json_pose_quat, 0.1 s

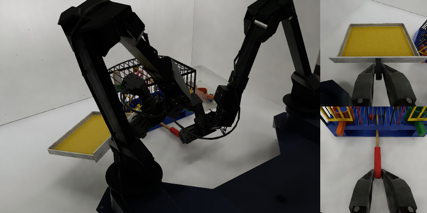R 221 -19 30, 73 5 -68, 6 -100 -1, 15. L 169 222 169, 62 39 -68, 54 -84 0, 12. Camera -485 553 668, 72 -48 -50, -56 -83 0
{"right": {"position": [0.221, -0.019, 0.030], "rotation": [0.014, -0.916, -0.025, -0.399], "gripper": 0.015}, "left": {"position": [0.169, 0.222, 0.169], "rotation": [0.110, -0.880, -0.256, -0.385], "gripper": 0.012}}

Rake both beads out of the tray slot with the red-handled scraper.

{"right": {"position": [0.196, -0.022, 0.040], "rotation": [0.015, -0.926, -0.025, -0.377], "gripper": 0.000}, "left": {"rotation": [0.110, -0.880, -0.257, -0.384], "gripper": 0.000}}
